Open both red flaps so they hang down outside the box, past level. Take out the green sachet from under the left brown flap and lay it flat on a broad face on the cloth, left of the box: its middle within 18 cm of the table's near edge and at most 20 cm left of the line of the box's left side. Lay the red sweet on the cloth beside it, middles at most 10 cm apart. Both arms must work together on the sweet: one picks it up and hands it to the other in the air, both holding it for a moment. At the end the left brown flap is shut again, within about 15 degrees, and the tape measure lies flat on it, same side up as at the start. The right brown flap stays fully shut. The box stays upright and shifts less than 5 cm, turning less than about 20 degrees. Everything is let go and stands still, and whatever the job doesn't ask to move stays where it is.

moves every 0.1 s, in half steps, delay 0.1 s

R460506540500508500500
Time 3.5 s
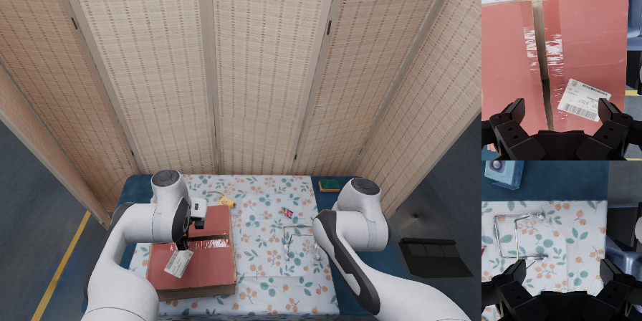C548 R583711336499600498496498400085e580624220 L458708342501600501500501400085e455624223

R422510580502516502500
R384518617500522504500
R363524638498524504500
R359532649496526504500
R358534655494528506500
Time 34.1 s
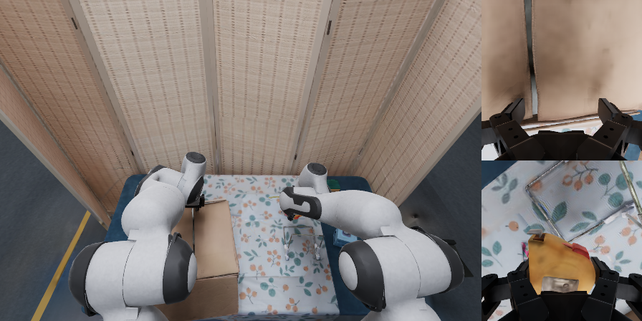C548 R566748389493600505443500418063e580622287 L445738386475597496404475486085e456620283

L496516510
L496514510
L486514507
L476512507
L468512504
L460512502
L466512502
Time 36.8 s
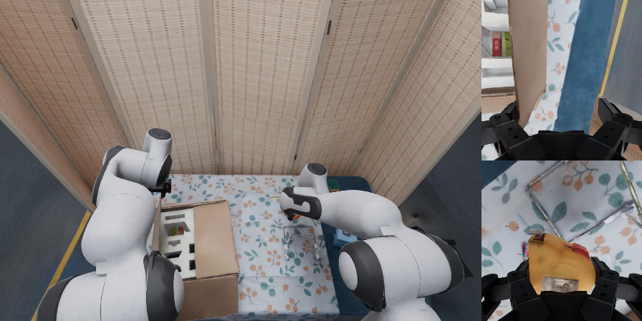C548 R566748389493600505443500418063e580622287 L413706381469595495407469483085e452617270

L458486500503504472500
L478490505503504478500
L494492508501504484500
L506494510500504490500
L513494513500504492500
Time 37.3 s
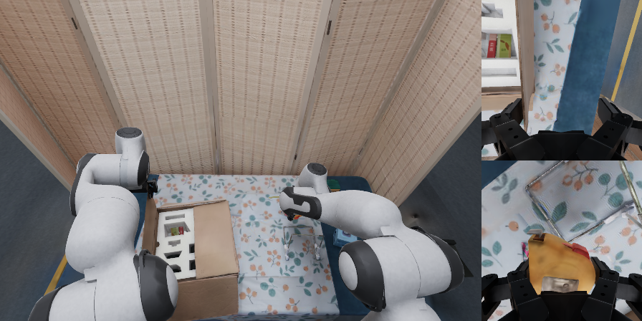C548 R566748389493600505443500418063e580622287 L404704379480598497404479483085e450617268

L513468513500502492500
L513442513500502492500
L539438512501502488500
L568444509499502484500
L610470507499502476500
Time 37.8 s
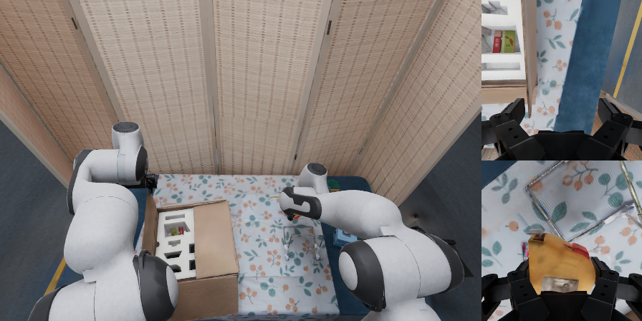C548 R566748389493600505443500418063e580622287 L406699382482598499403482483085e450617268

L636494509499502472500
L642530505499502472460
L638558499497500474460
L603600489497498482460
L569630487499496488460
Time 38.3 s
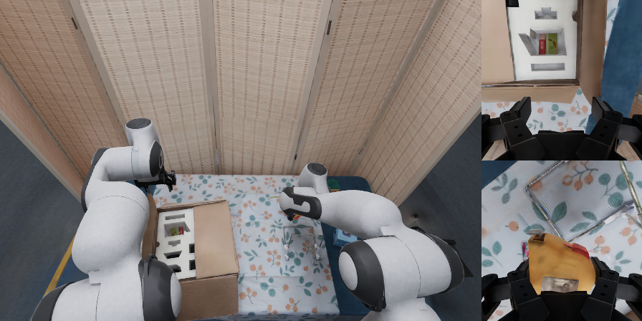C548 R566748389493600505443500418063e580622287 L428701384496600500401496486066e452617268

L537644486500494492461
L521644487500494494470
L515638489500494496480
L510632490500494496490
L508590494500494496500
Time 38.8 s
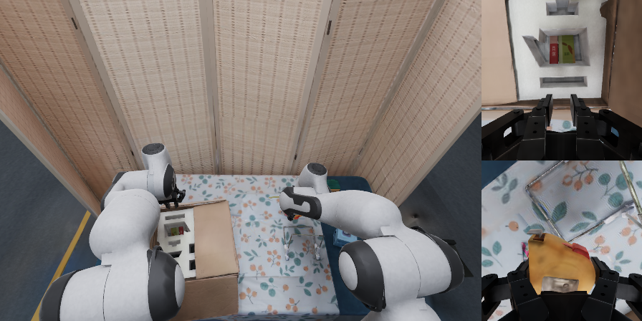C548 R566748389493600505443500418063e580622287 L434726382499600500401499487022e452617273

L506552496500494496500
L504518500500494496500
L504500502
L504498502
L506498502
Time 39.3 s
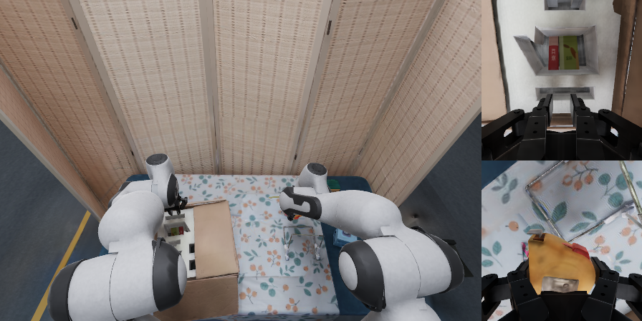C548 R566748389493600505443500418063e580622287 L434735382499600499401499486022e452618277

L504498502
L504498500
hold
hold
hold
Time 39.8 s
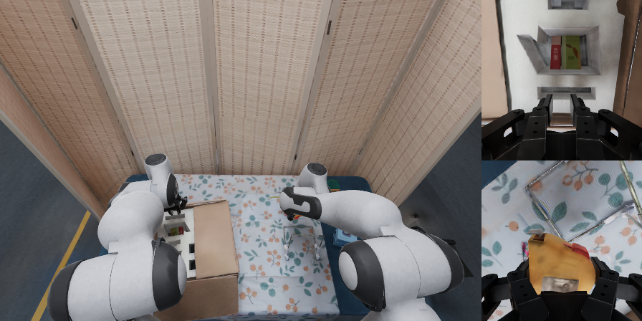C548 R566748389493600505443500418063e580622287 L435735382501600500401501484022e452618277

hold
L501502486506492510478
L497506472509482520478
L492510454513474531482
L493512442512472535492
L495510436514470537500
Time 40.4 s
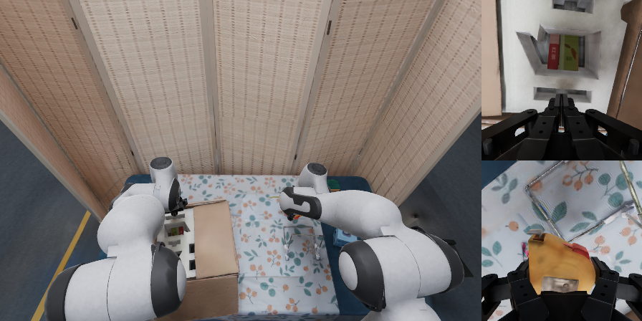C548 R566748389493600505443500418063e580622287 L434736380492600503404493473001e452618274

L495510436514470537500
L491514441514472535500
L487520447514474533499
L482534461511482525499
L481544473507492516499
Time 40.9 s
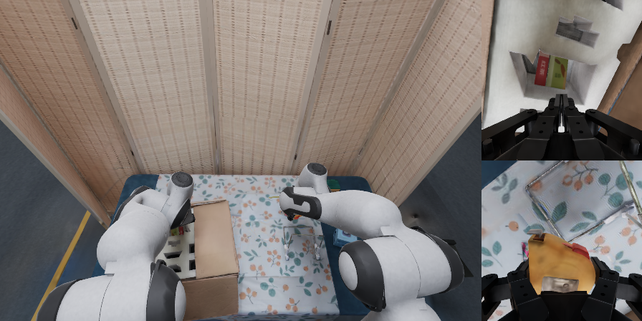C548 R566748389493600505443500418063e580622287 L434739371471595507414477454001e453617267

L483536483504498510499
L482538491502500506499
L484538497500502506499
L486540499500502506499
L486538499500504506499
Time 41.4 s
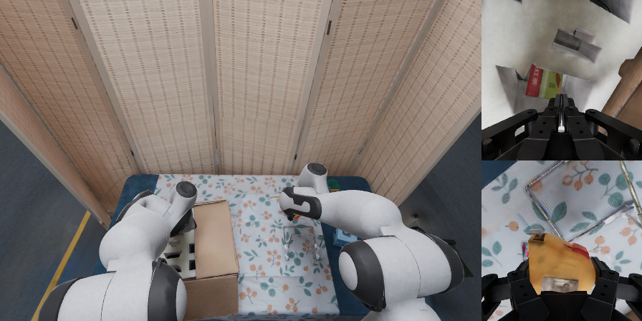C548 R566748389493600505443500418063e580622287 L432744368467594508417475450001e454617268

L488534501500504506499
L490532502500504504499
L490526502
L490526500
L490528500498504504499
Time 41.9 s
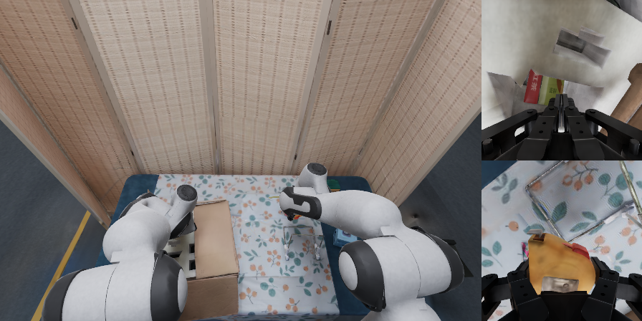C548 R566748389493600505443500418063e580622287 L432748368466594508417475450001e453617272

L490526500498504504499
L492522500
L492516502
L490512502
L490510502500504506499
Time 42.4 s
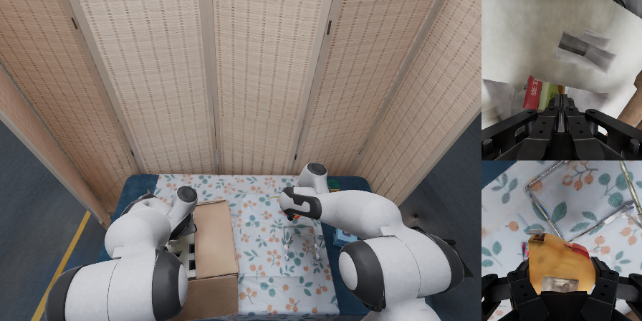C548 R566748389493600505443500418063e580622287 L432751368466594508417474451001e453618274

L490510502500504506499
L494510502
L498508502
hold
hold
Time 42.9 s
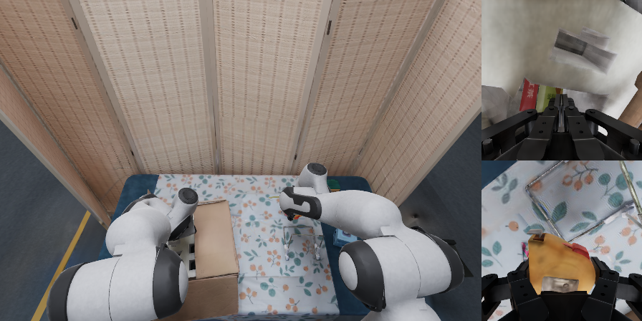C548 R566748389493600505443500418063e580622287 L431752368464593508417472452001e453618275

L498496502
L498496504
L498496504
L500496502
hold
hold
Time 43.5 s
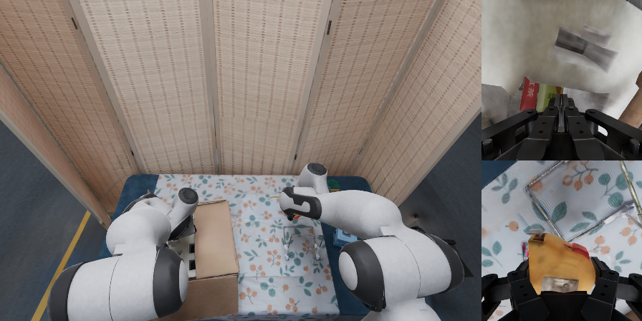C548 R566748389493600505443500418063e580622287 L431752368464593508417472452001e453618275

hold
L500502498
L500506498
L500506498
L500506498
L500506498
L500506498
L500506500
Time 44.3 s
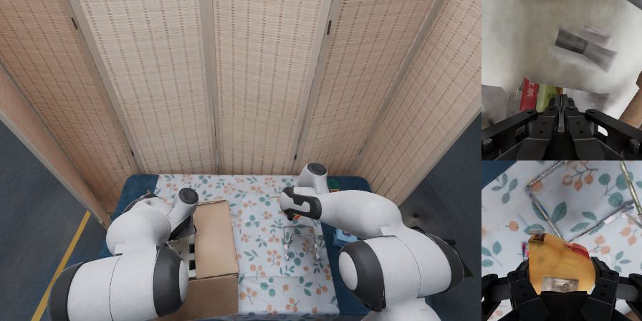C548 R566748389493600505443500418063e580622287 L431752368464593508417472452001e453618275

hold
hold
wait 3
L500502502
L500504502
L498504502
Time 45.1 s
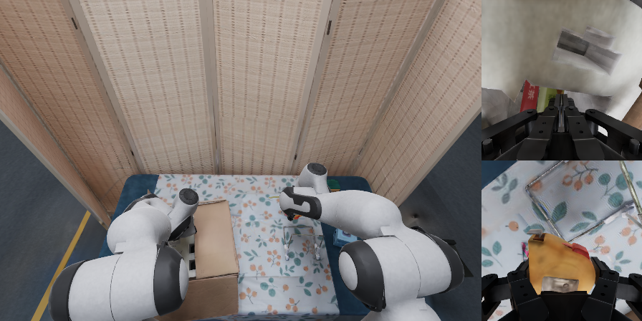C548 R566748389493600505443500418063e580622287 L431753368464593508417472452001e453618276

L498504502
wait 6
L496502500
L494502500500500504499
L490500500
L488500499500498506499
L486500497498498506499
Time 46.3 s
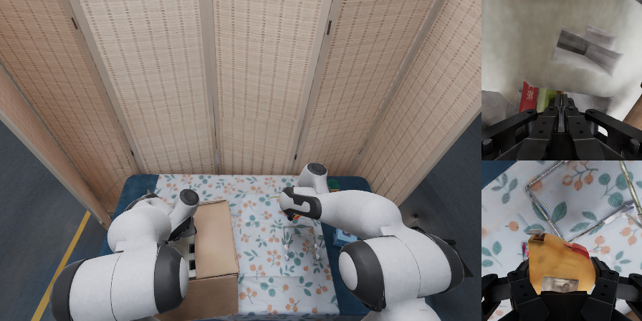C548 R566748389493600505443500418063e580622287 L430753368463593508417471452001e453618277

L484500497498498508499
L482500497498498510499
L480498495496498510499
L482498495496498508499
L484498495496498506499
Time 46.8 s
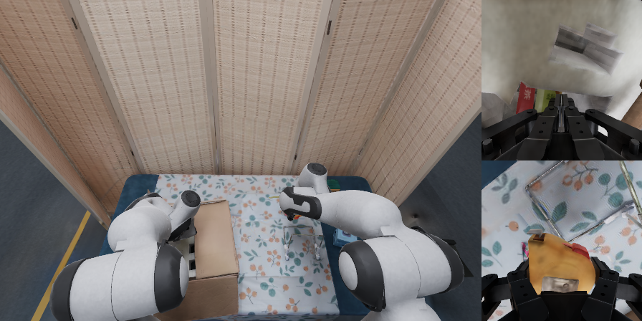C548 R566748389493600505443500418063e580622287 L429754369461591509418469452001e453618277

L486500495496498506499
L488500493496498506499
L490500494496498504499
L490500494496498504499
L492500494496498504499
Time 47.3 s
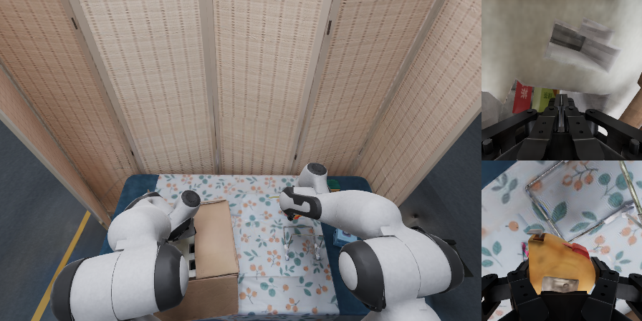C548 R566748389493600505443500418063e580622287 L428754369459591509418468452001e453618277

L496500494
L500498496
L502494498
L502492500
L502492500
L502494500
L502494500
L502494500
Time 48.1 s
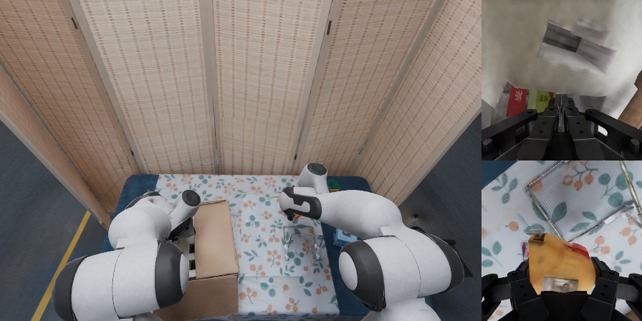C548 R566748389493600505443500418063e580622287 L427754368458591507419466452001e453619278

L504494498
L504496498
L504496498
L504498496
L504500496
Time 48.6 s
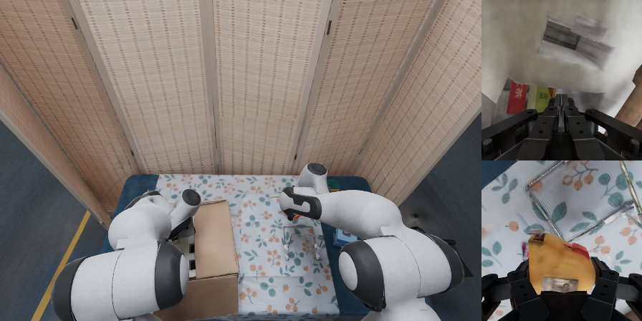C548 R566748389493600505443500418063e580622287 L427753368458590507419466452001e453619278

L502502496
L502504494
L502504494
L502502496
L500502496
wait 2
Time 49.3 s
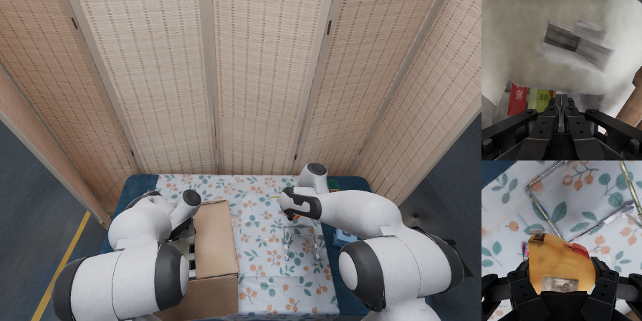C548 R566748389493600505443500418063e580622287 L427753368458590507419466452001e453618277

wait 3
L504488500500500496499
L510476500500500492499
L518458499503500484499
L524444497501502478499
L528430495503504470517
L530422493504504466517
L526422491504504462514
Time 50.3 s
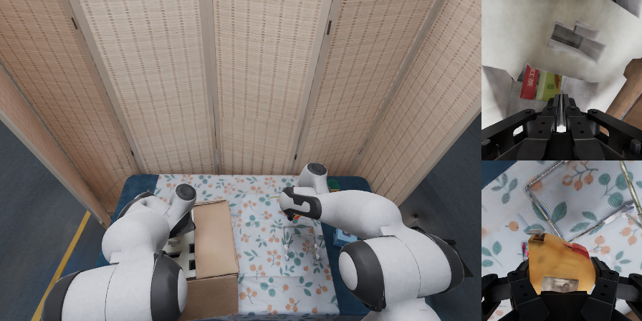C548 R566748389493600505443500418063e580622287 L431746369467594509417476449009e453617270

L521426487504506458505
L515450489504506468500
L508472490501506480500
L506492492500506490500
L508502494498506494500
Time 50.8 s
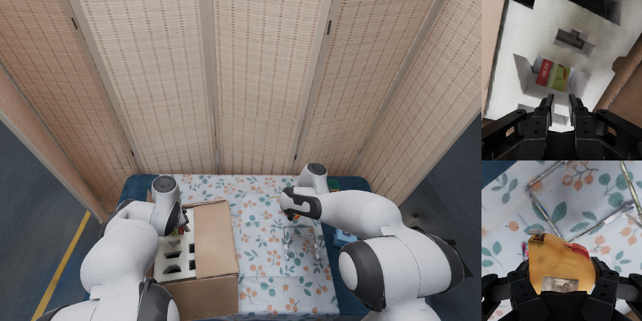C548 R566748389493600505443500418063e580622287 L433734368485598513415493449018e452616258

L506504498498506494500
L504502500498506494500
L500500502498504496500
hold
hold
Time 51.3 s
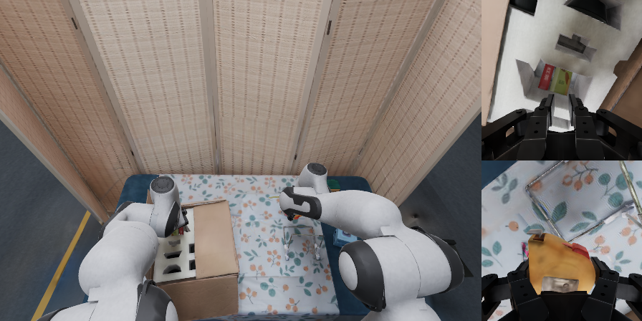C548 R566748389493600505443500418063e580622287 L434735367487598512413495450018e452616257

hold
hold
hold
hold
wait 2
L500498502e502500502
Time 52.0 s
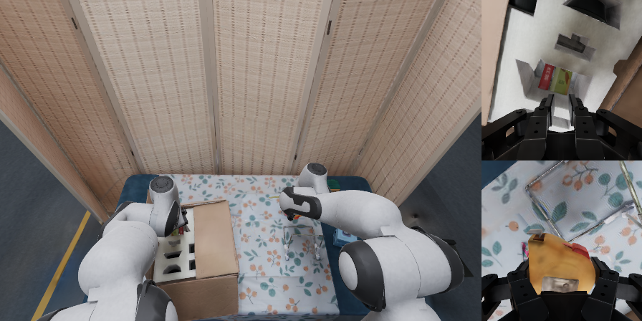C548 R566748389493600505443500418063e580622287 L434735367488599512413495451018e452616257

L502492502502500498500e506500496
L504482504504500496500e513500489
L506470504504498494500e523500479
L504456502506498494500e536500468
L504444500508498494500e548502458
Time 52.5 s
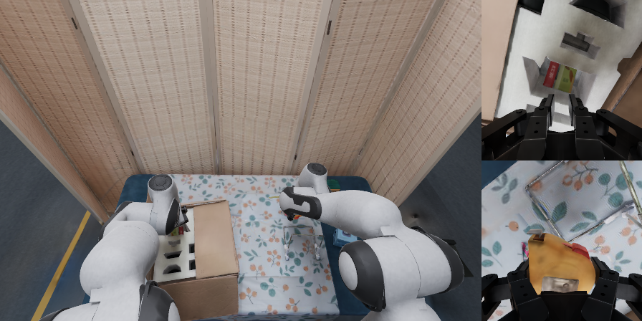C548 R566748389493600505443500418063e580622287 L436733368491599513413498450018e454616256

L504438498510498494500e562504453
L504438496512500497500e576508452
L502442492512500499500e590512456
L500452490510500500500e604516465
L499464488508500502500e613522477
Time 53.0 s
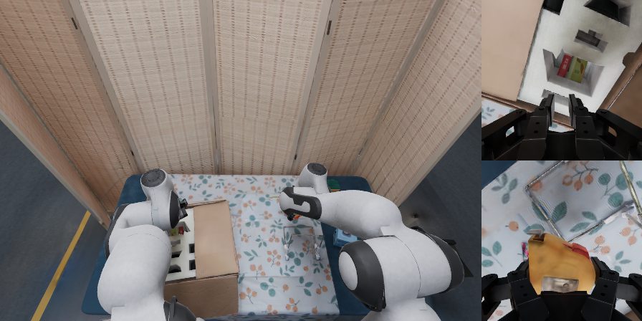C548 R566748389493600505443500418063e580622287 L439722370497598520414507450018e464617251

L496480490506498504500e622528494
L492498490502498506500e626534510
L488516489500498508500e627540526
L481534487498498510500e622546540
L475550487496496510500e616550552
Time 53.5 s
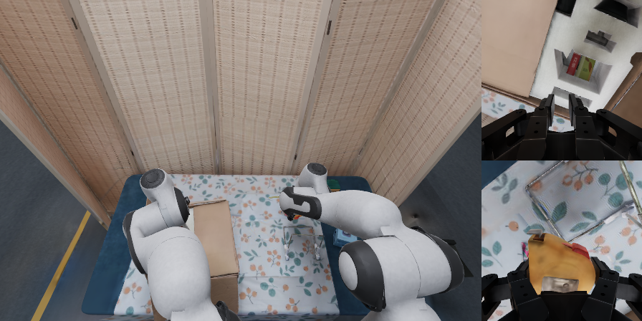C548 R566748389493600505443500418063e580622287 L442720371499597523413511451018e483621252

L469562484492496510500e607552561
L463570482490494510500e595552567
L459570480490494508500e583552568
L459566480492494508500e569548561
L459554480492494508500e556542553
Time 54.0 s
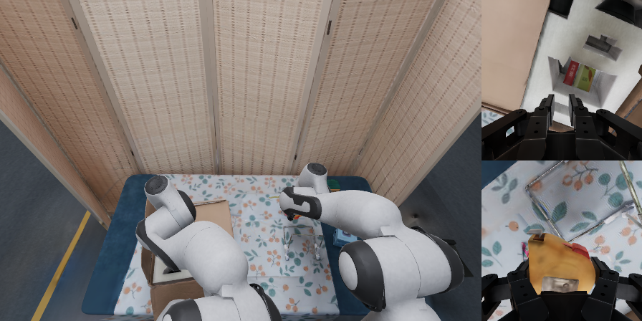C548 R566748389493600505443500418063e580622287 L441731370499598520413510451018e498628262

L463540482494494508500e542534538
L467524484494494508500e533526526
L471514487496496508500
L473508489498496508500
L475508489498496508500
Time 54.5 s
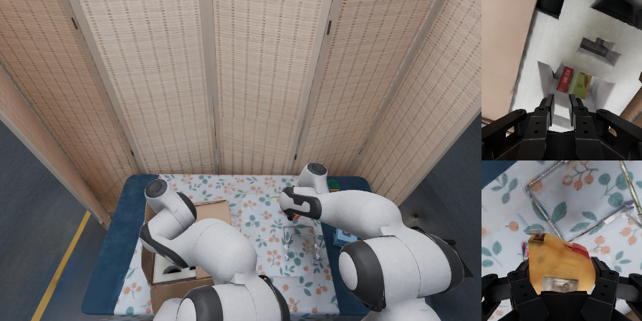C548 R566748389493600505443500418063e580622287 L440736369499598518414508450018e502631267

L475508489498496508500
L475510487498494508500
L477508487498496506500
L483508489498496504500
L488506491
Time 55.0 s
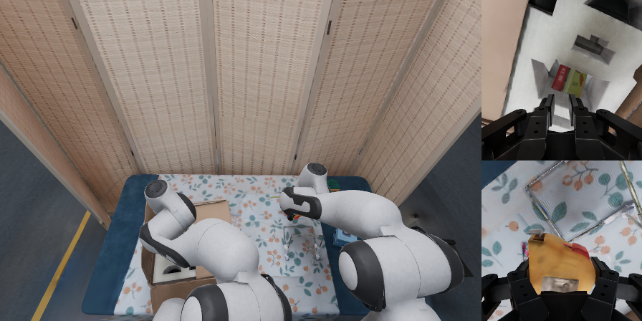C548 R566748389493600505443500418063e580622287 L437736369497598518414506449018e504633268

L496504494
L500502496
hold
hold
hold
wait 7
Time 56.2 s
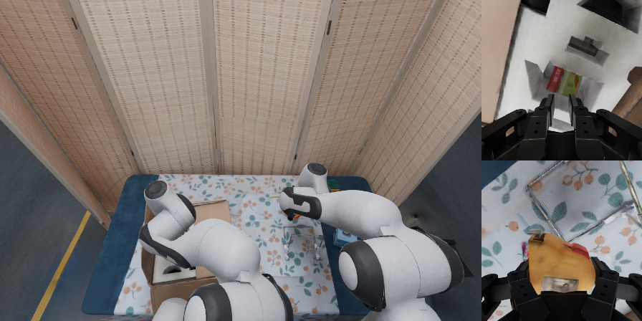C548 R566748389493600505443500418063e580622287 L436737368495598517415505448018e505633268

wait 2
L500516500502502502500
L498532502502504502500
L498546504502506504500
L496556508504506506500e447468525
L492542510504504504500e441464523
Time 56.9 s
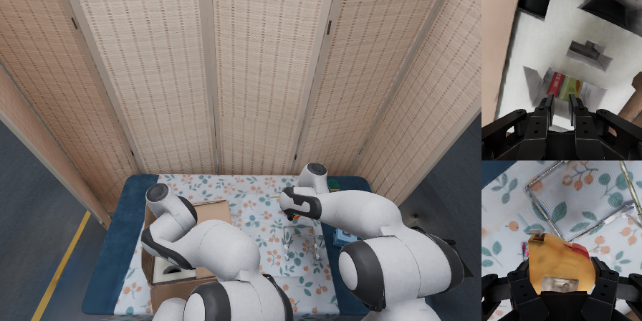C548 R566748389493600505443500418063e580622287 L437741367495598517414504450018e504633269

L493540512
L493534514
L491530514
L491528514e435468527
L491524514e433468525
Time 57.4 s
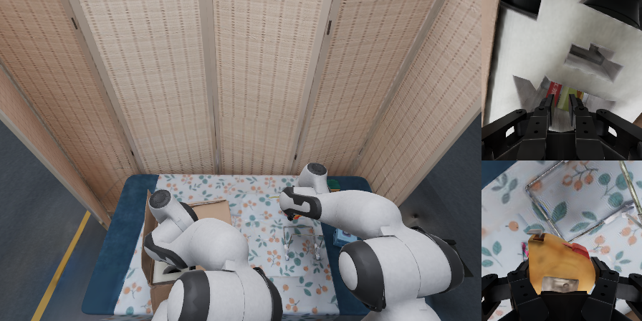C548 R566748389493600505443500418063e580622287 L437747367495598518413505450018e497629272

L493524514
L495520514
L495520514
L495518512e445480519
L495514512e447480515
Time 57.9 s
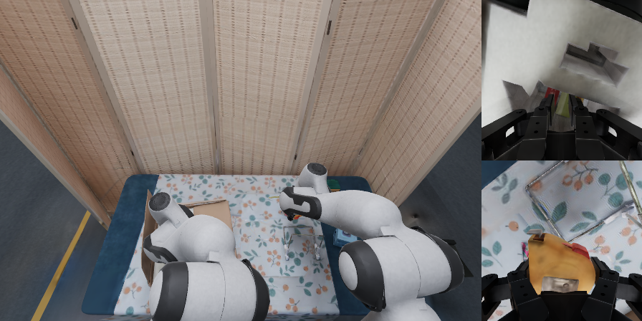C548 R566748389493600505443500418063e580622287 L436751368496598518412505452018e491626274

L497510512
L497506514
L497502514
L495500512
L495500512
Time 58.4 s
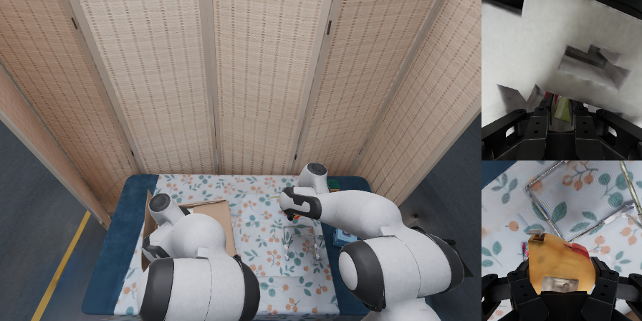C548 R566748389493600505443500418063e580622287 L436753368496598518412505452018e486624276

L498500510
L500500508
L500498506
L500498506
L500496504
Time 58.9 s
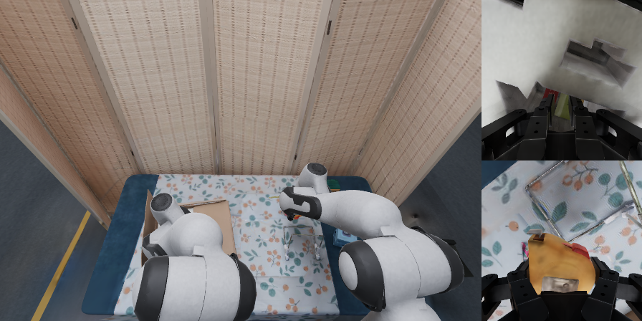C548 R566748389493600505443500418063e580622287 L436753369494598519413504451018e484624276

L500496504
L500496504
hold
hold
hold
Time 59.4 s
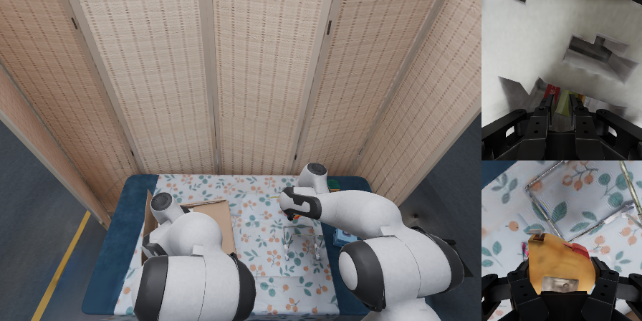C548 R566748389493600505443500418063e580622287 L436752369494598519413504451018e484623276

hold
L500504496
L500506496
L500510496
L500512496
L500510498
L502508498e482494503
L502508498e482494503
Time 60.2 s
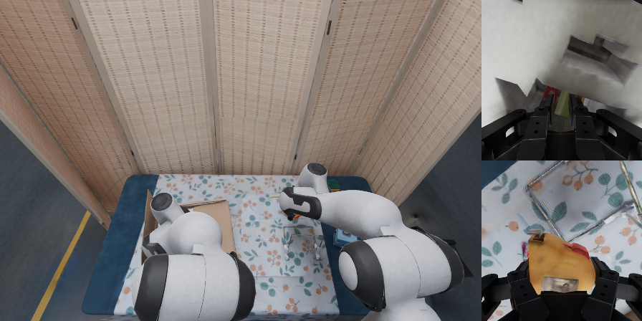C548 R566748389493600505443500418063e580622287 L436753369494598519413504451018e484624277

L502506498
L502506498
L502506496
L502506496
L502504496
